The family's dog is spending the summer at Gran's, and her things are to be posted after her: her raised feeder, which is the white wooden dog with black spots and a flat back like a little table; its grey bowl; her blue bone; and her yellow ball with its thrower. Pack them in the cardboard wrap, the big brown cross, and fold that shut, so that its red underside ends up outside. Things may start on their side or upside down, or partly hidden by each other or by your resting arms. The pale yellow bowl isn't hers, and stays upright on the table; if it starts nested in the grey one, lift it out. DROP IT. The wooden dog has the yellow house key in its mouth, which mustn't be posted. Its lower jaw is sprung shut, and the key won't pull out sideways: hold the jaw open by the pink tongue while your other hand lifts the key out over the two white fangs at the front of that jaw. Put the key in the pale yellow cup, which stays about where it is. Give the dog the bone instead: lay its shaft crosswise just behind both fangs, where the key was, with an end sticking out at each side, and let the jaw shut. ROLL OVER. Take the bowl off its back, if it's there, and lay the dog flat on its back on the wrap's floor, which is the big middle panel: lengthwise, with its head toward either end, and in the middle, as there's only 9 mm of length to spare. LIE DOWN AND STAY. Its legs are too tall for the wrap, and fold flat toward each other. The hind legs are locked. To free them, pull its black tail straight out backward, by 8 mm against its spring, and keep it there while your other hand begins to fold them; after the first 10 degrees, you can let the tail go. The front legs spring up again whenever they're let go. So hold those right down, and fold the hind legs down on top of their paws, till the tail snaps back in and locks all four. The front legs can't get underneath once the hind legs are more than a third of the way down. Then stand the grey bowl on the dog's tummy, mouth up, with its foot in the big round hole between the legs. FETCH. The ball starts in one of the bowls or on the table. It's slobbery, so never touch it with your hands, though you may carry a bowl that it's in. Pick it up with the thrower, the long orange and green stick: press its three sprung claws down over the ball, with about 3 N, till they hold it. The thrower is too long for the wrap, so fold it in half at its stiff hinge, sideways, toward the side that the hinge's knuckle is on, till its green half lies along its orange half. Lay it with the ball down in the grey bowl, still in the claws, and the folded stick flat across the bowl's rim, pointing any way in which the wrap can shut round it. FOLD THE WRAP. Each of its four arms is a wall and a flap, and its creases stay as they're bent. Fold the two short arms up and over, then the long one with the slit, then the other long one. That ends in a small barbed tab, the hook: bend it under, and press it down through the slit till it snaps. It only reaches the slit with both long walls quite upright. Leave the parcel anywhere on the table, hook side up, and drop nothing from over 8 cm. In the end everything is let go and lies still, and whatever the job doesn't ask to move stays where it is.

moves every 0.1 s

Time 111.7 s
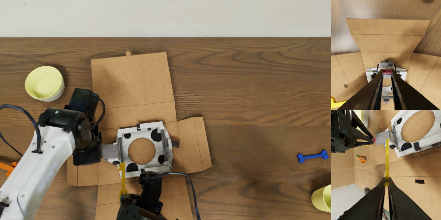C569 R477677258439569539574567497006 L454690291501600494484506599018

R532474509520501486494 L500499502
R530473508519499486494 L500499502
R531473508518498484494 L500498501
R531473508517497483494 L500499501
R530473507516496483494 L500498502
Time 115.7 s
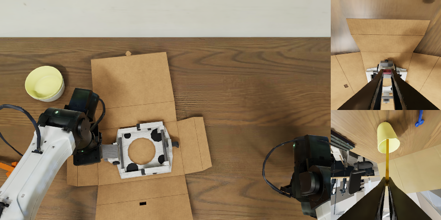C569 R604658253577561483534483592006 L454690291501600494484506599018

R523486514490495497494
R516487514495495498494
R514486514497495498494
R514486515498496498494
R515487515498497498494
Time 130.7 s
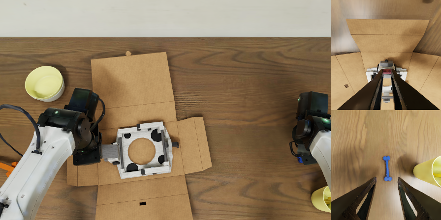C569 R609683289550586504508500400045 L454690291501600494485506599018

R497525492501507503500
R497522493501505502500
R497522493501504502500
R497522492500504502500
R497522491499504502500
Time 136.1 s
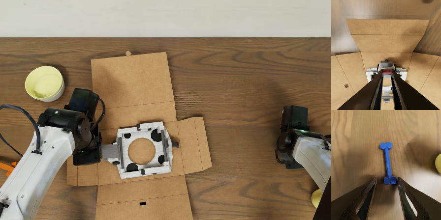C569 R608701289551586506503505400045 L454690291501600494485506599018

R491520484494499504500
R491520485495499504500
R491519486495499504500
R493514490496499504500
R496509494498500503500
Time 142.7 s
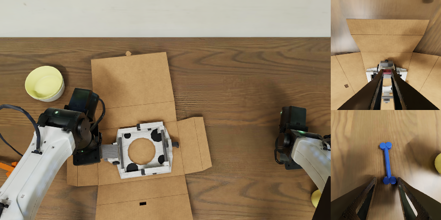C569 R607701289552585506503505400045 L454690291501600494485506599018

R498500497499502503460
R498500498499502502460
R498500504502501502473
R498500504502501502473
R498500504502501502473
R498500504502501502490
R498500504
R498500504
R498500504
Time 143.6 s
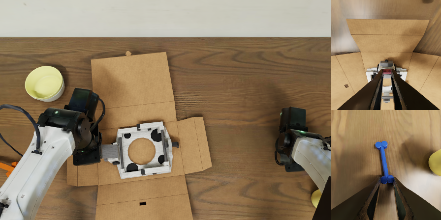C569 R607702287552586502502502400027 L454690291501600494485506599018

R498500504
R498500504
R498500504
R498500504
R498500504
R498500504
R498500504
R498500504
R498500504
R498486504
R498471504
R492459505504496503490
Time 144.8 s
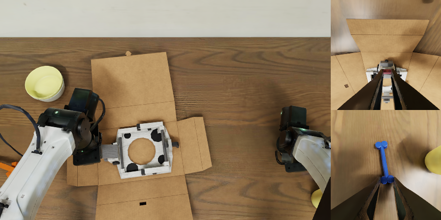C569 R606701286549587499501499400027 L454690291501600494485506599018

R488448507508492503490
R482447509511487503490
R474451507511482503490
R477464503508483502490
R474474495505484502490
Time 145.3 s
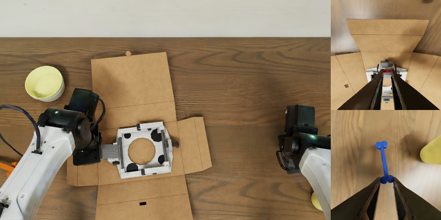C569 R596687286536592515514510402027 L454690291501600494485506599018

R471477492504484502490
R468477492504484502490
R467476493506484502490
R466478493506485502490
R464479491506485502490
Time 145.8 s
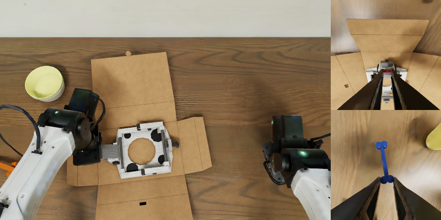C569 R582683283523595523530515406027 L454690291501600494485506599018

R477483494505489499490
R477484493506490500490
R474485491506490500490
R466483490507489501490
R478484494506493500490
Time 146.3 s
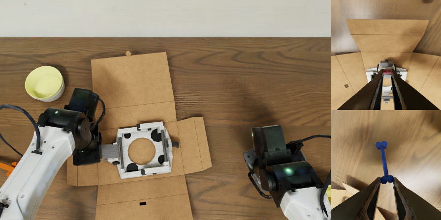C569 R565680280511595530545522414027 L454690291501600494485506599018

R478486493506494500490
R474488492506493501490
R466486490507490502490
R479487493507494501490
R479488493507495501490
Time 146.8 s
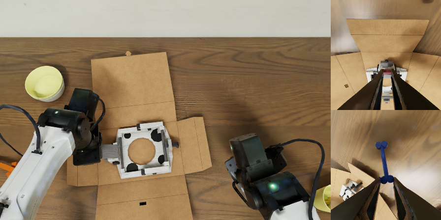C569 R552678276501594534554528420027 L454690291501600494485506599018

R474488493507494501490
R466488492508492502490
R479488495507495501490
R479488496508495502490
R474488497509494503490
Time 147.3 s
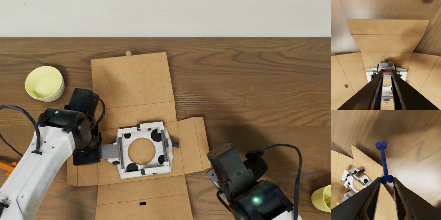C569 R540677273493594534560531426027 L454690291501600494485506599018

R465487495509492504490
R478488497508495502490
R477488498508496503490
R472488498509494504490
R464488496509492505490
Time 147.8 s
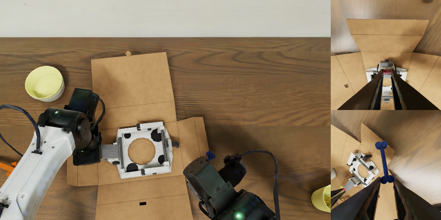C569 R524676269480591537567540437027 L454690291501600494485506599018

R477490499508495502490
R477491499507495502490
R471490500509494504490
R463488498510492505490
R475489500508495503490
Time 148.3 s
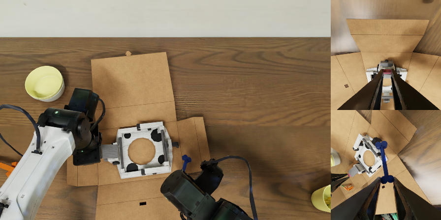C569 R512676265470588537570546446027 L454690291501600494485506599018

R475489500508495503490
R468486502509494505490
R460485500510491507490
R471484503509494505490
R469482503509493506490
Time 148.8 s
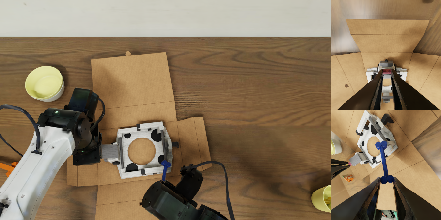C569 R499678262462586535574551456027 L454690291501600494485506599018

R463480503510492507490
R454479500511489509490
R468480502510492507490
R468481502510491507490
R462480502511489508490
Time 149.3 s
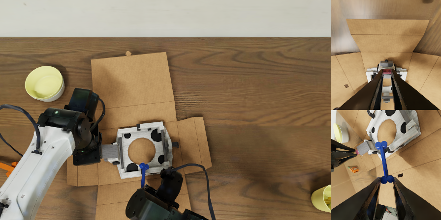C569 R487678259451581533573559465027 L454690291501600494485506599018

R458481500511487508490
R457481499512485509490
R455480499513483510490
R464481500512486508490
R468485501510486508490
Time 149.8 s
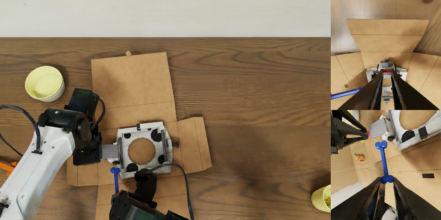C569 R471679257437573527571568482027 L454690291501600494485506599018

R470485504509487509490
R472488504508488509490
R481487505507492506490
R486488507506495505490
R487489510505497505490
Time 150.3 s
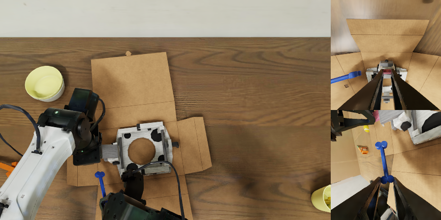C569 R462681255428567518567574492027 L454690291501600494485506599018

R488490513504498505490
R489490513504499505490
R488487514505500506490
R488486514505500506490
R489488514504500505490
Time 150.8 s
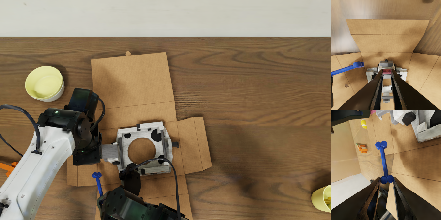C569 R460685255426566513565575491027 L454690291501600494485506599018

R490487514504500504490
R490483513506501505490
R491479513507501505490
R492479513507502504490
R493480513507502504490
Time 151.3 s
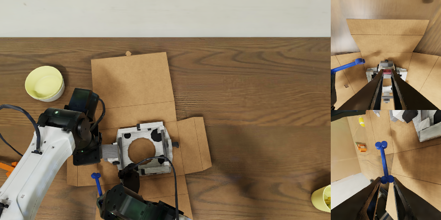C569 R459686255425565511565576490027 L454690291501600494485506599018

R493480513507502504490
R493481513507502504490
R493481513507502504490
R494481514507502504490
R494481514507502503490
R494481514507502503490
R493480514508502504490
R493481514507502504490
R494481513507503503490
R494481513507503503490
R494481514508503503490
R494481514508503503490
R494481513507502503490
R493481513507502504490
R493481513507502504490
R494481514507503503490
R494481514508503503490
R500500500500500500490
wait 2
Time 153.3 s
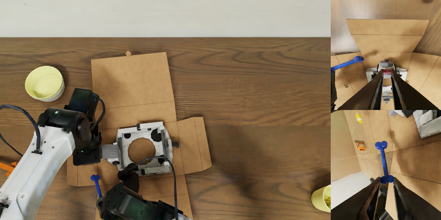C569 R459687254425566508565575489027 L454690291501600494485506599018

R500495505503501500490
R501494506504502500490
R500494506504502500490
R500493506504502501490
R500493507504502501490
R501494507504502501490
R500494507504502501490
R500494506504502501490
R500494506504502501490
R500494506504502501490
R501494506504502500490
R501494507504502501490
R500494506504502501490
R500494505504501501490
R500494505503502501490
R500494506503502501490
R500494505503502501490
R500494505504501501490
R500494505504501501490
R500494505504501501490
R500494505504501500490
R501494505504502500490
R500496504503501500490
R500499502501501500490
R500500501500500500490
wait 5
R499493505503501501490
R497487510506502502490
R496481514508503503490
R494476518511504504490
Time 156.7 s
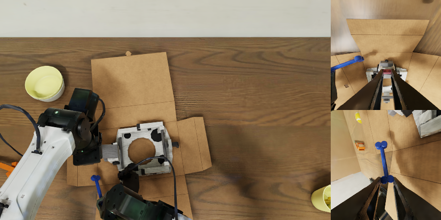C569 R459688255425566508565575489027 L454690291501600494485506599018

R494476517510503504490
R494477515509503504490
R494477512507502504490
R494477511507502504490
R493476511506501505490
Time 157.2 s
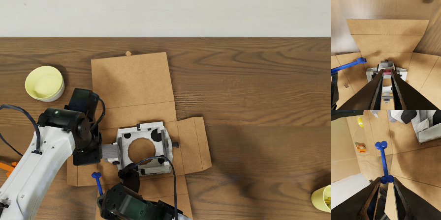C569 R460687256426566511565575491027 L454690291501600494485506599018

R493477510506501505490
R493477510506501505490
R493477510506501505490
R493477510506501504490
R493477510506501504490
R494479509505501504490
R496481507504501504490
